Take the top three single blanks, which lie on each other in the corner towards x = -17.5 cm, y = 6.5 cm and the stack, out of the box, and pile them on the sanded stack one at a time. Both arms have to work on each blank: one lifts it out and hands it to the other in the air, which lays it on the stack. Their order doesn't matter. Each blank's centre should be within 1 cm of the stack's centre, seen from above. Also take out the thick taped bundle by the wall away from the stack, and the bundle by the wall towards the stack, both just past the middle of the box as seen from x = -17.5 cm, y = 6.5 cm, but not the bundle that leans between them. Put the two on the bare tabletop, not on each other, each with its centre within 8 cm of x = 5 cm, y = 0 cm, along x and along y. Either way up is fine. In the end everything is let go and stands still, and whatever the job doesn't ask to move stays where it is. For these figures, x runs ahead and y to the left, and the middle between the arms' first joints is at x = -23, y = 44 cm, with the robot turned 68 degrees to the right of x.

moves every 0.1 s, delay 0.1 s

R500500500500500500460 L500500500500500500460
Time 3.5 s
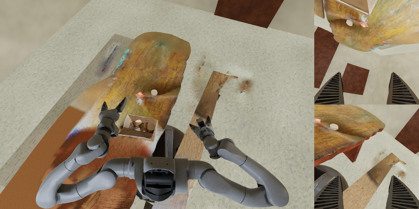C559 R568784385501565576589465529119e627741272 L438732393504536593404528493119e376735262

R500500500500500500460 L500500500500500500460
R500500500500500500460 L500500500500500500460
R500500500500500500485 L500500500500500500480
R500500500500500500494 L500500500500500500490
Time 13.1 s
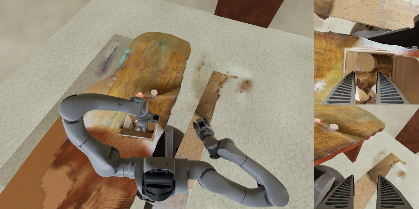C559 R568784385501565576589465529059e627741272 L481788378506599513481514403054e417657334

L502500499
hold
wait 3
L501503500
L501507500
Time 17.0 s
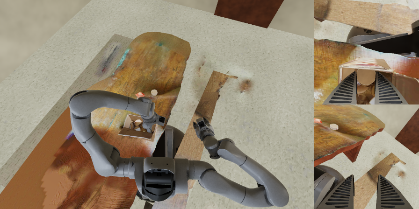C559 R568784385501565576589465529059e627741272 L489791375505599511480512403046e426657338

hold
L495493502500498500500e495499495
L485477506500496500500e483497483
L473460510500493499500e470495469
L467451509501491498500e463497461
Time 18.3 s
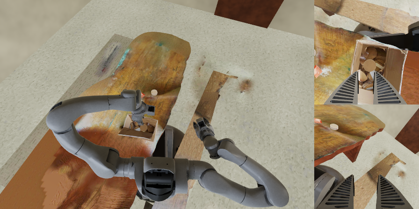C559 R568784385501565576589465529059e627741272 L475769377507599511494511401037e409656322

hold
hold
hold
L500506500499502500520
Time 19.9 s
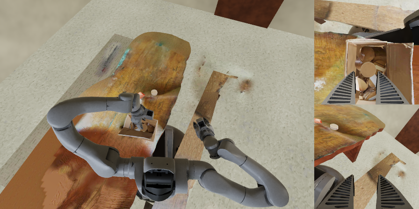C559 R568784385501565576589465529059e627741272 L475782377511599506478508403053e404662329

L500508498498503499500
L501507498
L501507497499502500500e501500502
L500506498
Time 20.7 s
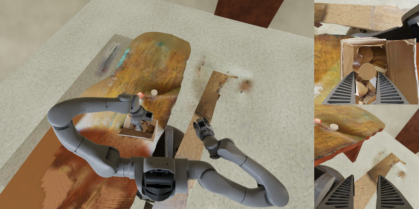C559 R568784385501565576589465529059e627741272 L475786377513599504473507404053e403664331

L500504499
L500504499499501500500
L500504499
L500504499
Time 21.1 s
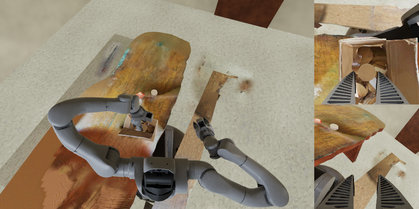C559 R568784385501565576589465529059e627741272 L475788377513599503472507404053e403664332

L500504500
L500504500
L500504499
L500504499
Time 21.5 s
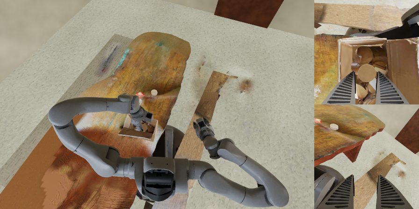C559 R568784385501565576589465529059e627741272 L475789377513599503472507404053e403665333

L500504499
L500502499
L500501498
hold
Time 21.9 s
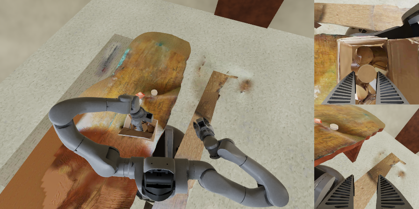C559 R568784385501565576589465529059e627741272 L475790377513599503472507404053e403665333

hold
L500502499
L500503499
L500504499
L500504498
L500504498
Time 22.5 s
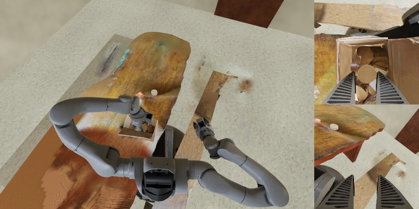C559 R568784385501565576589465529059e627741272 L476791377513599503472507404053e404665334

L500504498
L500504499
L500504499
L500504499
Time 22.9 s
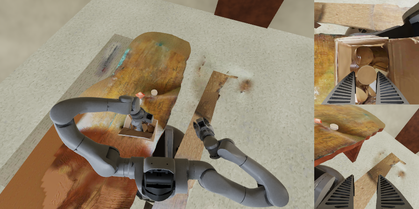C559 R568784385501565576589465529059e627741272 L476792377513599503472507404053e404666335

L500503499
L500503499
L500502498499500500495
L500501498499500500495
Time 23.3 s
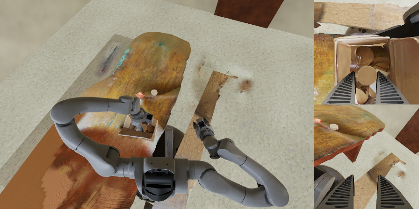C559 R568784385501565576589465529059e627741272 L476793377513599503472507404052e404666335

L499501498499500500495
L499501498499500500495
L500500499500500500495
L500500499500500500495
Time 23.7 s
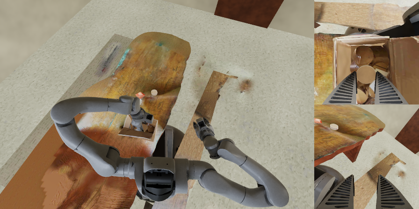C559 R568784385501565576589465529059e627741272 L476793377513599503472506404046e404666335

L500500499500500500495
L500500499500500500495
L500500499500500500509
hold
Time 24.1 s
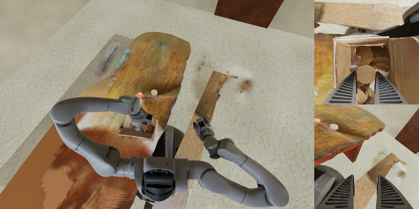C559 R568784385501565576589465529059e627741272 L476793377513599503472506404046e404666335

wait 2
L500498500
L500495500
L499491499
L499488499
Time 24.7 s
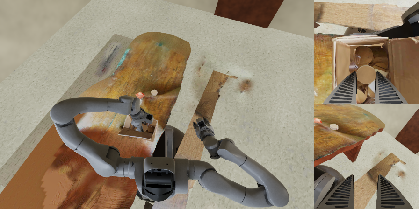C559 R568784385501565576589465529059e627741272 L476793376513599502472506404046e404666335

L500491501
L501496502
L501498503
L501498503
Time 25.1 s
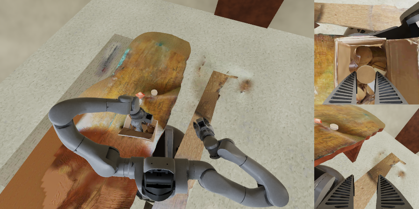C559 R568784385501565576589465529059e627741272 L475791375513599502472505404046e403665333

L501497503
L501497503
L500498503
L500499502
L500499502
L500499502
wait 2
L499494504501498501500e502497497
L498479508502493502500e506490490
L497463508503487503500e511482481
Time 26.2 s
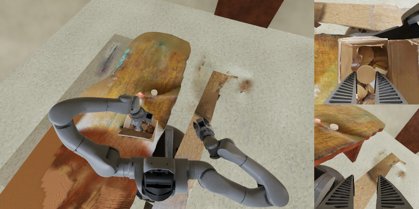C559 R568784385501565576589465529059e627741272 L475789376513599503472506404046e404664333

L497454506504485503500e514479475
L497457501504487503500e513481475
L498470498503491502500e509487482
L499487499502496501500e504494492
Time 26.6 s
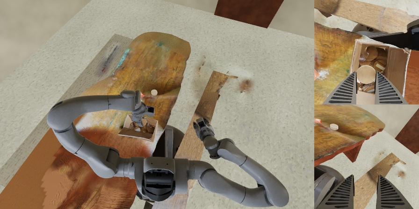C559 R568784385501565576589465529059e627741272 L475772377508599509492510401046e408657324

L500497500
hold
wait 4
L502501502500499499500e500500501
L508501509500496495500e498502503
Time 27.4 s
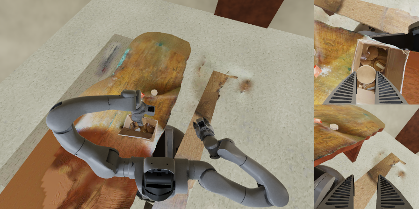C559 R568784385501565576589465529059e627741272 L475770377507599511494511401046e409656322

L516500520500491489500e495505504
L521499531501485484500e492507506
L522495543502480481500e490509507
L516492554503476480500e488511507
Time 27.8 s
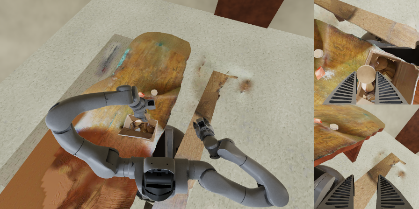C559 R568784385501565576589465529059e627741272 L482769387522597514513512402046e407658323

L506490564504472480500e487512507
L493489569504470481500e487513507
L480491569503469483500e487513506
L469494563502469486500e488512505
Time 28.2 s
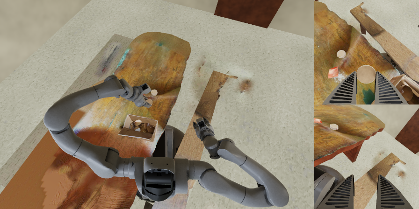C559 R568784385501565576589465529059e627741272 L483765412538587531553507416046e402662326

L463498552501472490500e490511504
L466501539501479493500e492508503
L477503523500487496500e495506502
L490502510500494498500e498503501
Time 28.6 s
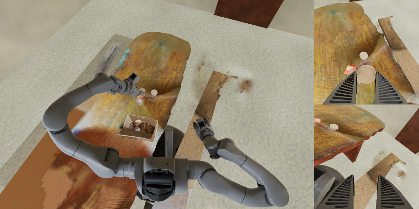C559 R568784385501565576589465529059e627741272 L471764431535582545579500439046e399666328

L497502503
L498503501
L498503501
L498503501
L498503501
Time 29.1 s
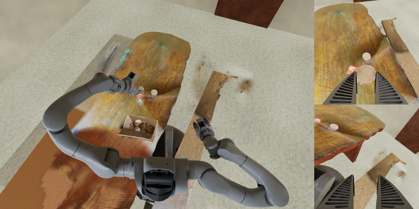C559 R568784385501565576589465529059e627741272 L470763432535582546581499441046e399666328

L499502500
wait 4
Re500501500
R500500503e499503500
R501500506501500501500e499506499
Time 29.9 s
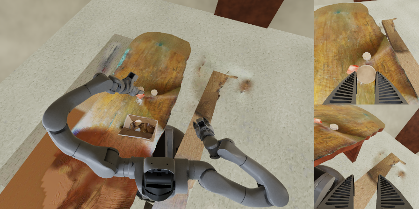C559 R568784385501565576589465529059e626742272 L469764432535582546581499442046e398666328

R501499510503500502500e498511497
R502497514504501503500e497514497
R502496517504501503500e497516500
R501494520505500504500e496519501
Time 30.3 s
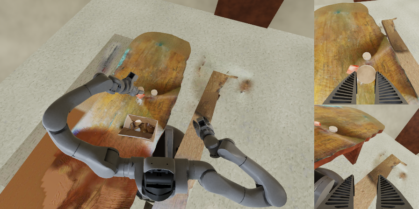C559 R568785389499563577590467528059e626746271 L469764432535582546581499442046e398666328

R500493523506500504500e495522501
R501494524506500504500e494524504
R498493527507499504500e493526506
R496493528507499505500e492527508
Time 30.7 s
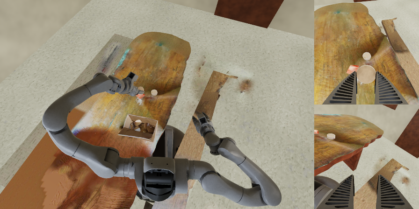C559 R568785397495558581592470527059e623755273 L469764432535582546581499442046e398666328

R493492530507498505500e491528512
R490491532507497505500e490529515
R486490532507497504500e489529519
R482489533508496504500e487529521
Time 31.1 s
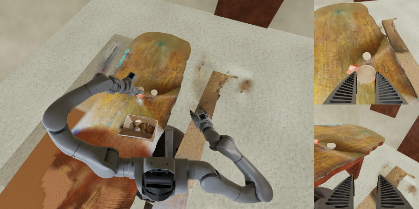C559 R564785408488551585592474528059e620766277 L469764432535582546581499442046e398666328

R477487534509494504500e486529523
R472487533508494503500e485527526
R467485532508493503500e485524532
R463482532508491501500e484522533
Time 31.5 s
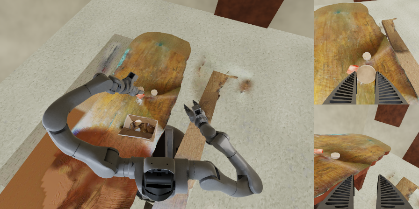C559 R553784421478542588591475534059e614778287 L469764432535582546581499442046e398666328

R457483529508490501500e483519536
R454480528509490499500e483516537
R450480524508490499500e483512538
R449478521508489497500e483509539
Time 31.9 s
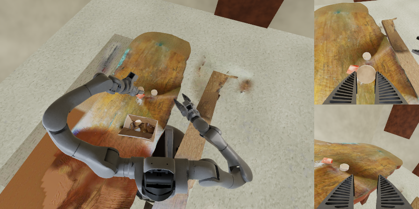C559 R536781430467535587585472544059e608785298 L469764432535582546581499442046e398666328

R448478518509488496500e483505538
R448479514509488495500e484502536
R448480510509489494500e485499536
R450480507509489494500e486496536
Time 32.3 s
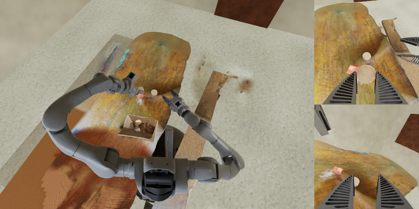C559 R511776437452529583573460556059e602787314 L469764432535582546581499442046e398666328

R453482505508489493500e487494534
R455484502508490492500e487493532
R460486501508491492500e489491529
R465489500508492492500e491491525
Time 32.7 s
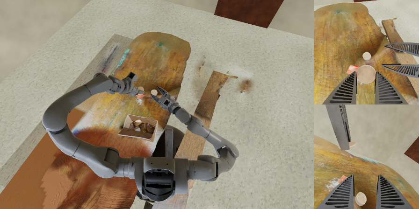C559 R492773438443528577558447562059e597786327 L469764432535582546581499442046e398666328

R470491499507493493500e492491522
R474492498506494493500e493491520
R479493499506495494500e494491517
R484494499505496495500e496493513
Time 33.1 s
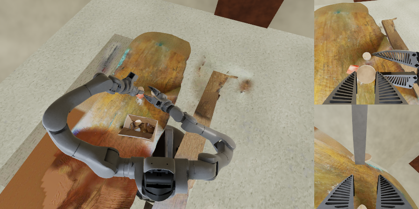C559 R479772437438528573545437562059e594783335 L469764432535582546581499442046e398666328

R488495499503497497500e497495509
R493496500502498498500e498496506
R498498501e499498503
hold
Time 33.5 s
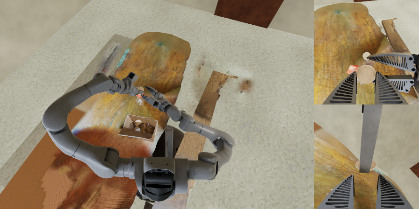C559 R475771437437528572540433562059e593781338 L469764432535582546581499442046e398666328

hold
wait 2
R492492497e492499508
R479478488499499500500e476496522
R477473484499499499500e473494525
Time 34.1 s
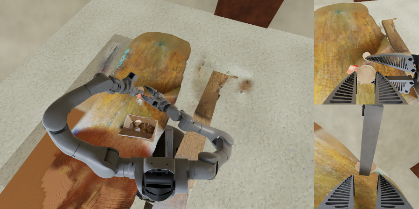C559 R473769436437529572540432562059e591780340 L469764432535582546581499442046e398666328

R485484488e484495514
R494495495
R499501498
R499502498
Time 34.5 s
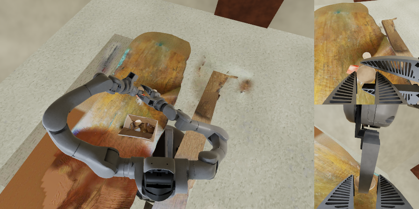C559 R469763433437529572539432562059e585779346 L469764432535582546581499442046e398666328

R499502498
R500502498
hold
hold
hold
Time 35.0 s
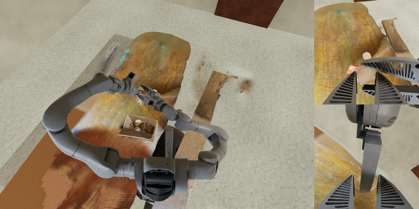C559 R468763433436530571539432563059e585779346 L469764432535582546581499442046e398666328

hold
R500500500500500500495
R500500500500500500495
R500500500500500500495
R500500500500500500495
R500500500500500500495
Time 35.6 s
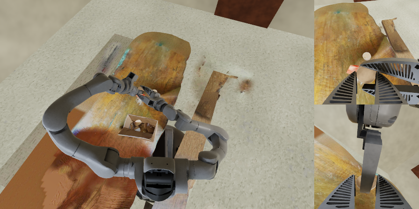C559 R468763433436530571539432563052e585779346 L469764432535582546581499442046e398666328

R500500500500500500495
R500500500500500500495
R500500500500500500495
R500500500500500500495
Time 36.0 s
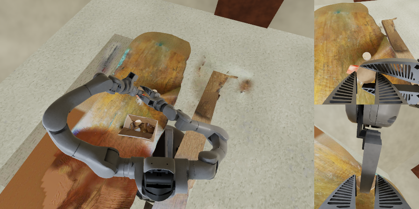C559 R469763433436530571539432563048e585779346 L469764432535582546581499442046e398666328

R500500500500500500509
L500499500500500500514
L500499500500500500510
hold
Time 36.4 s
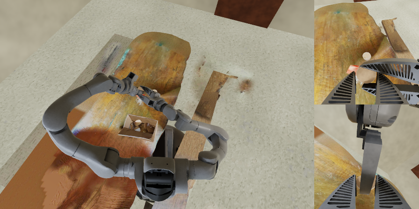C559 R469763433436530571539432563048e585779346 L469764432535582546581499442054e398666328

hold
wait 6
R506508505e510502492
R518522514e526504480
R523528517e529504476
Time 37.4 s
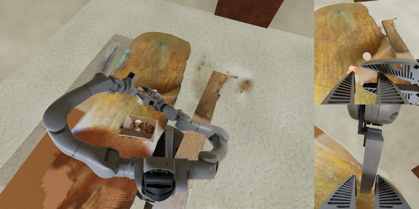C559 R470765434436529571538432563048e587779345 L469764432535582546581499442056e398666328

R516518510e517502484
R506506504
R502500502
R501499502
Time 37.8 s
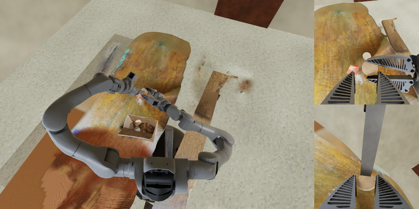C559 R475771436436530571538433563048e593780340 L469764432535582546581499442056e398666328

R501499502
R501499502
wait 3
R500501508498502504500e496506497
R503507527492507513500e481520491
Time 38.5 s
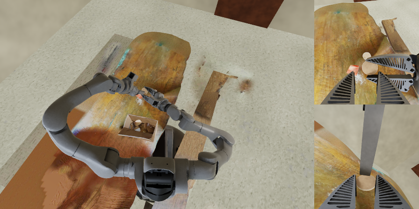C559 R475771438437529572540433562048e591781339 L469764432535582546581499442056e398666328

R509524545482513523500e462535482
R520551553473519529500e449542472
R530578549469522531500e445540464
R532589532471520527500e452532463
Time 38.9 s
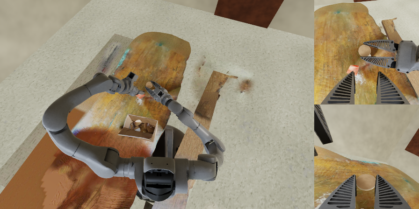C559 R485781458445527579572467561048e578792333 L469764432535582546581499442056e398666328

R521572513479513518500e467520472
R504535500490505508500e485508487
R497509497497501502500
R497500498
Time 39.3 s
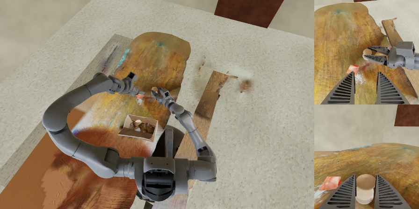C559 R493803464451534581585497552048e566800324 L469764432535582546581499442056e398666328

R497500498
R496500498
R496500498
R497500498
R498499499
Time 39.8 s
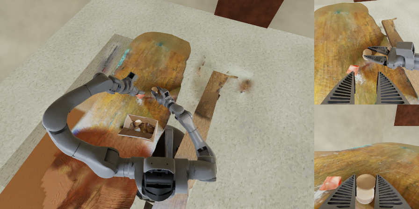C559 R493803464451534581585498552048e566800324 L469764432535582546581499442056e398666328

hold
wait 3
R499506500
R499512500498500500500
R500516500
